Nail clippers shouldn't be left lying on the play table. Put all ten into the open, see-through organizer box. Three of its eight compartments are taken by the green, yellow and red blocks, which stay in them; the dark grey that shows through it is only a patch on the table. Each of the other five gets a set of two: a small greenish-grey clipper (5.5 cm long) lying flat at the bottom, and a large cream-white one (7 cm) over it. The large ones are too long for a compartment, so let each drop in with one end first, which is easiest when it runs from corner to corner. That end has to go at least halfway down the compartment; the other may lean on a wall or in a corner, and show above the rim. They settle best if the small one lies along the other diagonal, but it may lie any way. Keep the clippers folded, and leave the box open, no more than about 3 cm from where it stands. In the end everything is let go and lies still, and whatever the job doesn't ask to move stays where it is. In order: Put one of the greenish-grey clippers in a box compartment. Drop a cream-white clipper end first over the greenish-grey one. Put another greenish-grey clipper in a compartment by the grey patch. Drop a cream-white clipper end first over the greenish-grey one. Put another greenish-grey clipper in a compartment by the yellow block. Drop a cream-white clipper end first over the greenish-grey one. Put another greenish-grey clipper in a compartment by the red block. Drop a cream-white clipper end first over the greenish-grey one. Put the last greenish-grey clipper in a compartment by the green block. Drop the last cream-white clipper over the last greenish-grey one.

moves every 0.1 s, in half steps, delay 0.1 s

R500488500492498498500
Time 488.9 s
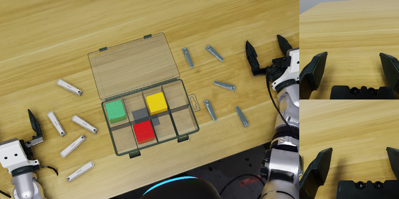C574 R570722353471513595595517527082e568697272 L422720303466506594594508533082e463708224

R500474500487498496500
R495460496479494494500
R490444499477492493500
R487446480472492488491
R483456458469490487491
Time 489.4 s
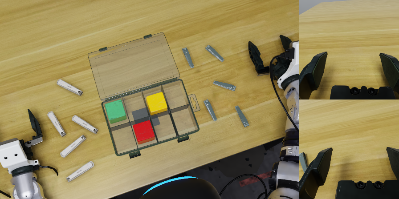C574 R571719351469529591595516527080e574698266 L422720303466506594594508533082e463708224

R478468435475488486486
R477470429481488486490
R480474434488492490494
R484472435491492489490
R485478431491494489491
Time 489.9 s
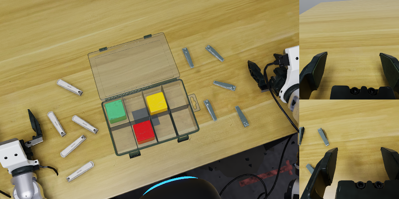C574 R566716337467550580594512531063e581698257 L422720303466506594594508533082e463708224

R486482433491494487495
R486482433493494488490
R486488427491494487490
R489488432491494489494
R490490436491496489490
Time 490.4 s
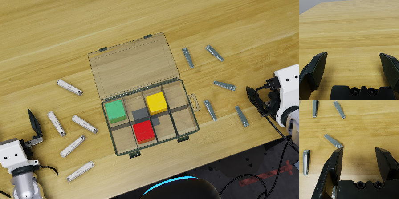C574 R562716320467562572593507536048e583698249 L422720303466506594594508533082e463708224

R492494441493496489491
R493496446493498489495
R497496455495498490500
R500496471498500493500e514488481
R502496478500500494500e518484480
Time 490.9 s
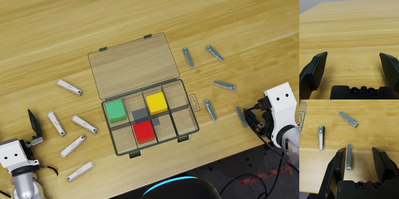C574 R560716308469569565592503540039e583699245 L422720303466506594594508533082e463708224

R499494481501500498500
R498492485501500498500
R502494486
R502498486499502496500
R502498486e517482486
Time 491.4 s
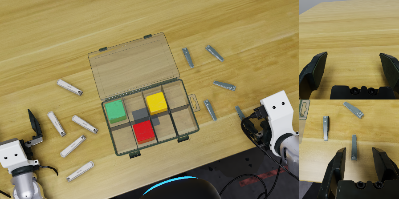C574 R558717303470571563591501541039e585698242 L422720303466506594594508533082e463708224

R505498485497502497500e522476483
R500494492
R498494501
R505494504
R507496506e506492495
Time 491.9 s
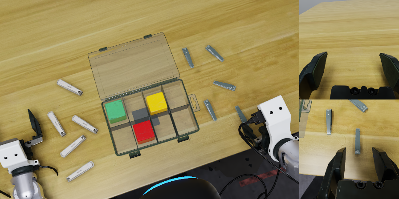C574 R558717300471573562591500542039e587695240 L422720303466506594594508533082e463708224

R507496504
R507496504
R507496504
R507496504
R507496504
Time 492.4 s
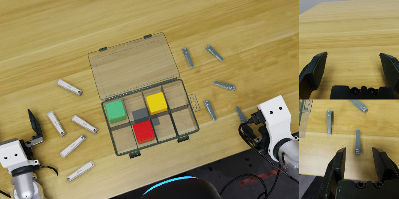C574 R558717301471573562591500542039e588695240 L422720303466506594594508533082e463708224

R507496504
R507496504
R509496505
R509498505
R509498505
R509498505
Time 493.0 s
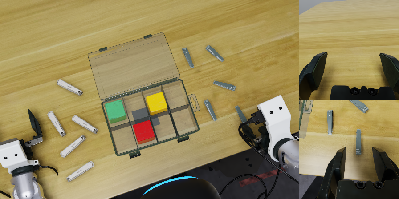C574 R558717301471573562591501542039e588695240 L422720303466506594594508533082e463708224

R509496505
R509496505
R509496505
R509496505
R509496505
R507496504
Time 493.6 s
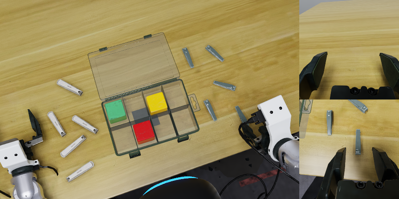C574 R558717301471573562591501542039e588694240 L422720303466506594594508533082e463708224

R505498504
R504498501
R504498501
R504498501
R504498501
R497516510495502496494 L500488500494500498500
R490534518488504492494 L500476500487498496500
R488548519481504492491 L502470499479500492500
R488552513479502492494e504490537 L506474500474502490500
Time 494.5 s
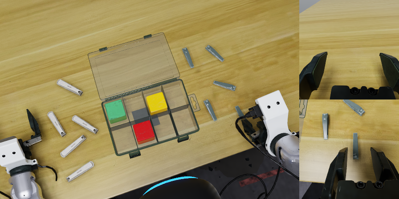C574 R557719304474575561592499540033e587695243 L421718303466511593594509533082e462708222

R493546510481502492500e512480524 L514484496470510487500
R490536512487500496500 L522488490469516487500
R489526509491502502500 L527494485470522489492
R496518507 L530494482472524490492
R500512506e510486503 L528498481476526491491
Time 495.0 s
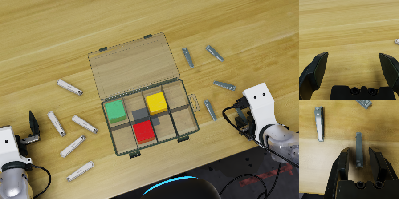C574 R556727306477582552592500539029e587694249 L425714302477533591597509522077e455704219

R501508504e512484501 L531498480478528491495
R499506502500500500488 L529498479479530494493
R498504499498500501488 L531498480479530494500
R501504496496500499476 L532500478480530496494
R501504496496500499482 L535502479480532496500
